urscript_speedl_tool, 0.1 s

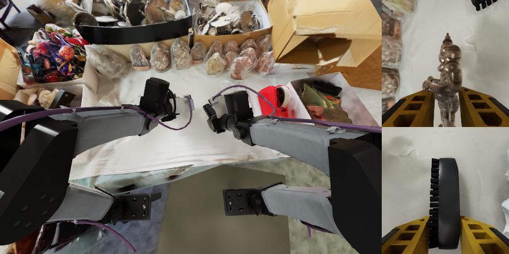R 112 551 259, -27 83 49, 88 0 48, 30. L -52 522 315, 34 71 62, 22 58 -78, 25. Camera 568, 2 93 38, 100 -2 0

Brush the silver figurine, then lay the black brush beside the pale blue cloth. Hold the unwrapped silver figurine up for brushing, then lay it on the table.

speedl(in_tool([0.000, 0.000, 0.000, 0.00, 0.00, 0.00]), a=5) # right
rq_move(191) # right
speedl(in_tool([-0.002, 0.003, 0.005, 0.00, 0.00, 0.00]), a=5) # left
rq_move(216) # left
